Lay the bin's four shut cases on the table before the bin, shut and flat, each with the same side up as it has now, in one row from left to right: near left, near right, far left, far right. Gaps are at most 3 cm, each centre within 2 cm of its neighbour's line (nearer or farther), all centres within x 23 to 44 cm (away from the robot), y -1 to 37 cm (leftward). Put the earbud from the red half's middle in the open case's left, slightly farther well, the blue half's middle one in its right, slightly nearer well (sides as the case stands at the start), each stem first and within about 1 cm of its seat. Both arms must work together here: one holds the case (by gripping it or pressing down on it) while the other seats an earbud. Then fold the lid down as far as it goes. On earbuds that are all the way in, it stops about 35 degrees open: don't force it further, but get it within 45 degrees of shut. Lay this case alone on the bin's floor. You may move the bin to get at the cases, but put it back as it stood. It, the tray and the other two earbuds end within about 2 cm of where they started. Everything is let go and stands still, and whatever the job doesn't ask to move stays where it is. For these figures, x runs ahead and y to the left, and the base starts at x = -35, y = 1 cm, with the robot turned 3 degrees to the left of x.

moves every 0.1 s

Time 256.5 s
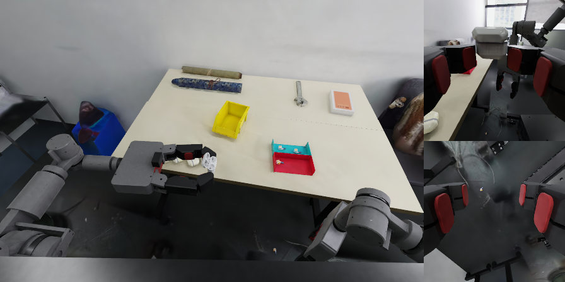C548 R591721306500600500430500428106e637620255 L499629341600500492492500400036e385619283 E500548

R501509500e499509501 L500498499e499511497
R499507500e500508501 L500497499e498510497
R500508500e499508501 L500498500e498510498
R500508500e500508501 L500497500e498510498
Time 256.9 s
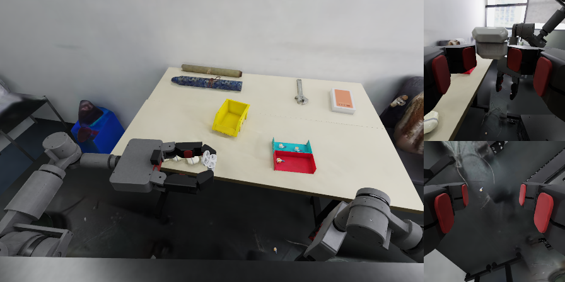C548 R591722302500600500430500428106e636621251 L499628337600500492492500400036e384620278 E500548

R501509500e500509501 L500498500e499510498
R500507501e500509502 L500497500e498510498
R500508500e499509501 Le498510498
R500507500e499508502 L500497500e499510498
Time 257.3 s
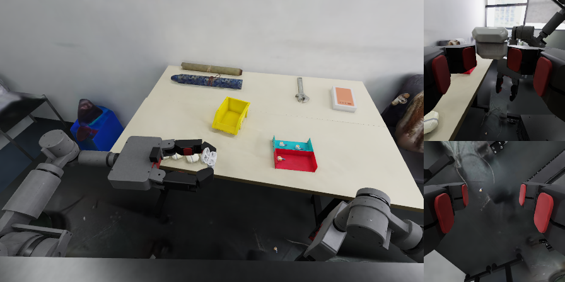C548 R593721306500600500431500428106e639621255 L501624341600500492492500400036e387620281 E500548

R500509499e500509501 L500498500e499510498
R500508500e500508502 L500497500e498509498
R501508501e499508501 L500497499e498509498
R500507500e499508501 L500497500e498509498
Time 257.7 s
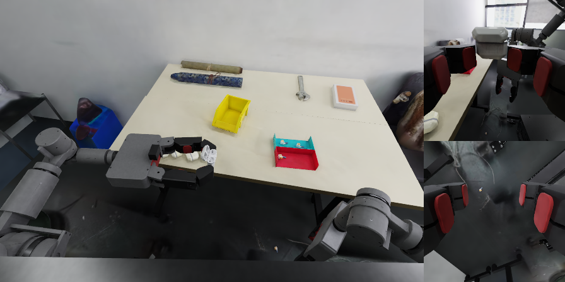C547 R592720300500600501430500429106e638619249 L501620335600500491491500400036e385619277 E500548

R500508500e499509501 Le499509499
R500508501e500509502 L500497500e498510499
R500509499e499509501 L500498500e498510499
R499507500e500509502 L500497500e498509499
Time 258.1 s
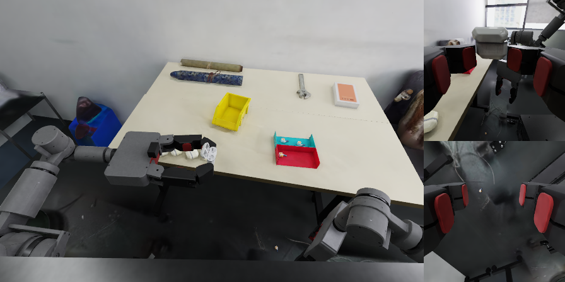C548 R590724308500600500431500428106e635623257 L498621343600500492492500400036e382623283 E500548

R500508500e499509501 Le499509499
R500508501e500508502 L500497500e499509499
R501509500e500508501 L500498500e499509499
R500507500e500509501 L500497499e498509499
